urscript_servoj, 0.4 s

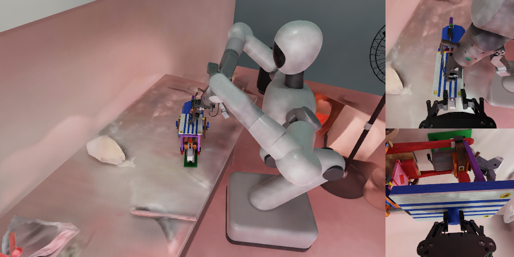R joints 122 14 -111 -97 -2 -6 62, 461 58 253, 50 12 -86, -7 99 10, 20. L joints -128 62 100 -101 -59 42 -66, 402 135 397, 24 -61 -75, -97 -15 -19, 24. Camera 349 975 1016, 8 -74 -66, -99 -11 0
servoj([2.1340, 0.2356, -1.9353, -1.6959, -0.0373, -0.1005, 1.0861]) # right
rq_move(183) # right
servoj([-2.2359, 1.0823, 1.7497, -1.7666, -1.0301, 0.7399, -1.1520]) # left
rq_move(167) # left

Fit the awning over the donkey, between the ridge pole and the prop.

servoj([2.1766, 0.2444, -1.9840, -1.7126, -0.0118, -0.1059, 1.0430]) # right
rq_move(255) # right
rq_move(169) # left
